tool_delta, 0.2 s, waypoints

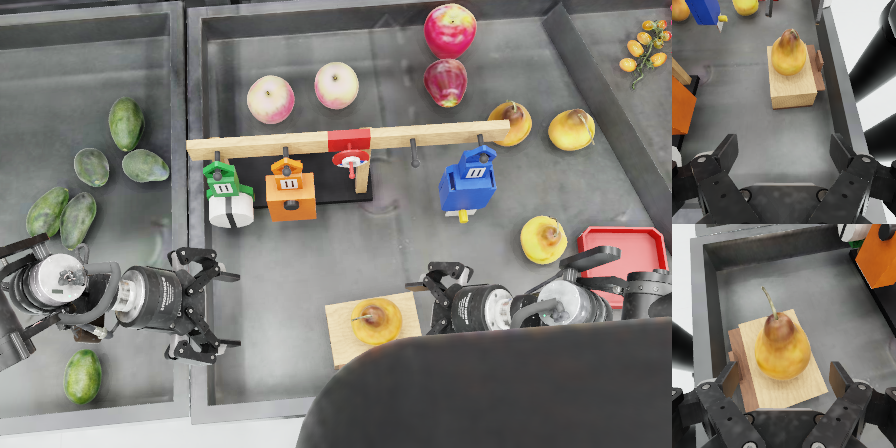R 98 912 173, -65 76 11, 16 0 99, 87. L -136 870 175, 67 74 4, 6 0 -100, 87. Camera 1053, 0 94 33, 100 0 0

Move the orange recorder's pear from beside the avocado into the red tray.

R500498501500500501501 L499500499500499500501
